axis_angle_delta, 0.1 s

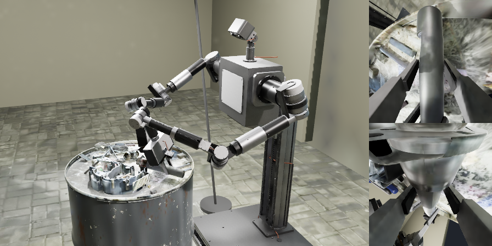R 544 145 51, 1 56 -83, -58 -67 -45, 37. L 488 203 46, -36 -1 -93, 69 68 -27, 36. Camera 953 1677 824, -32 -88 -34, -94 34 0

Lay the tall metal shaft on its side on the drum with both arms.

right position: 0.0 -0.1 -0.2; rotation: 0.77 0.63 0.06 0.5; gripper: 0.0
left position: 0.0 -0.1 -0.2; rotation: 0.08 0.93 0.36 0.4; gripper: 0.0
